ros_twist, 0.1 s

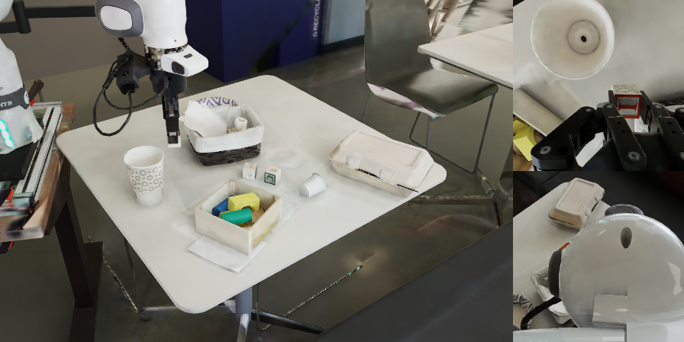R 409 -208 128, -2 0 -100, -2 100 0, 30. Camera 428 -1177 684, 15 81 -57, 99 -17 1

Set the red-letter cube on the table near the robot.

twist: {linear: {x: -0.072, y: 0.090, z: -0.006}, angular: {x: -0.01, y: 0.00, z: -0.10}}
gripper: {position: 0.000}
